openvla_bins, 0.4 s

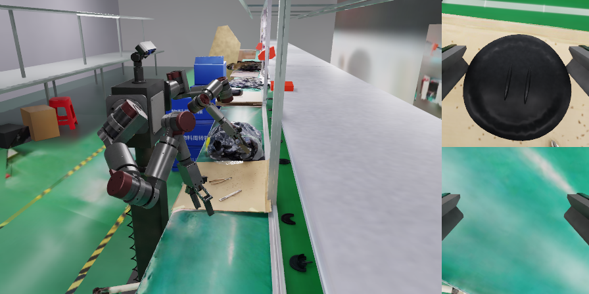R -57 236 1187, 32 90 29, 53 9 -85, 82. L 143 15 1707, 66 71 25, -1 33 -94, 79. Camera 754, 0 -94 -34

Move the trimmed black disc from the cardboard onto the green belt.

128 128 128 128 128 128 254 137 139 110 124 141 147 223
